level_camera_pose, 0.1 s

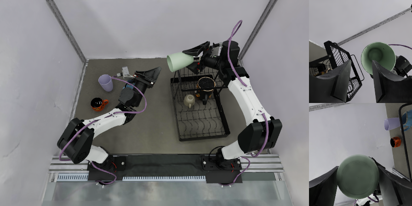R 124 588 553, -77 22 60, 10 97 -22, 62. L -9 623 516, 40 -30 86, 19 -90 -40, 36. Camera 962, -3 88 48, 100 3 0
R531647388423522560510597478062 L498656379540470586519410460036

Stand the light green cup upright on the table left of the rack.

R531647388423522560510597478022 L498655379541470586518410460036
